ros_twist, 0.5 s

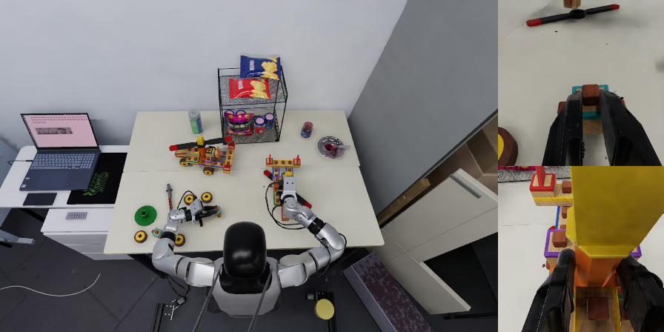R 381 -170 150, 87 -2 -49, -2 -100 0, 28. L 301 136 69, 32 -91 -26, -94 -33 -1, 13. Camera -157 8 1169, 53 -2 -85, -1 -100 2

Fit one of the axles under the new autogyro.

right_twist: {linear: {x: 0.000, y: 0.000, z: 0.000}, angular: {x: 0.00, y: 0.00, z: 0.00}}
right_gripper: {position: 0.000}
left_twist: {linear: {x: -0.007, y: -0.010, z: -0.034}, angular: {x: -0.01, y: -0.01, z: -0.08}}
left_gripper: {position: 0.000}
